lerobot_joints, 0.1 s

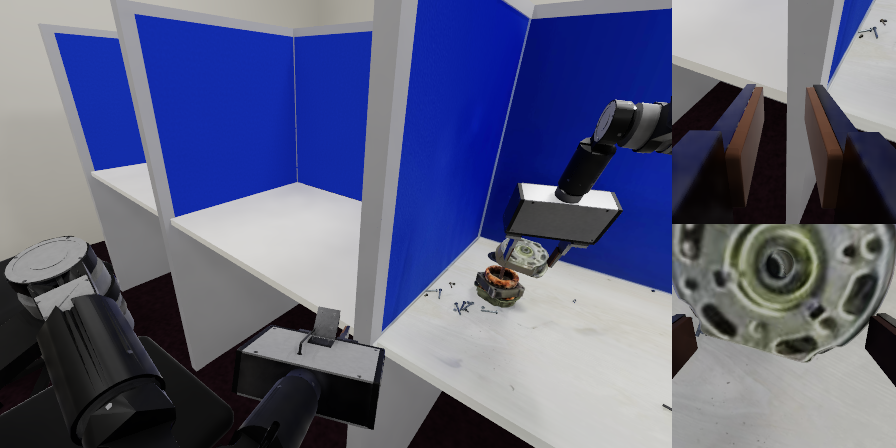R joints 57 106 64 84 33 49 -10, 658 -406 160, 38 -10 -92, -28 -96 -1, 73. L joints -13 110 0 -115 -40 112 -111, 477 -22 139, 88 -24 -41, -27 -96 -1, 17. Torso joints 332. Base. Camera 123 -2 472, 91 -4 -42, -3 -100 3
{"right_j1.pos": 56.5, "right_j2.pos": 105.8, "right_j3.pos": 64.1, "right_j4.pos": 84.4, "right_j5.pos": 32.7, "right_j6.pos": 48.6, "right_j7.pos": -10.3, "right_grip.pos": 98, "left_j1.pos": -13.0, "left_j2.pos": 110.2, "left_j3.pos": -0.5, "left_j4.pos": -114.9, "left_j5.pos": -39.9, "left_j6.pos": 112.0, "left_j7.pos": -110.6, "left_grip.pos": 23, "t1.pos": 332.4, "forward.pos": 0.0, "left.pos": 0.0, "turn_left.pos": 0.0}

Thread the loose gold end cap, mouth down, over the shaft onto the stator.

{"right_j1.pos": 53.5, "right_j2.pos": 105.6, "right_j3.pos": 64.8, "right_j4.pos": 79.4, "right_j5.pos": 29.9, "right_j6.pos": 48.7, "right_j7.pos": -4.2, "right_grip.pos": 44, "left_j1.pos": -13.0, "left_j2.pos": 110.2, "left_j3.pos": -0.5, "left_j4.pos": -114.9, "left_j5.pos": -39.9, "left_j6.pos": 112.0, "left_j7.pos": -110.6, "left_grip.pos": 23, "t1.pos": 332.4, "forward.pos": 0.0, "left.pos": 0.0, "turn_left.pos": 0.0}
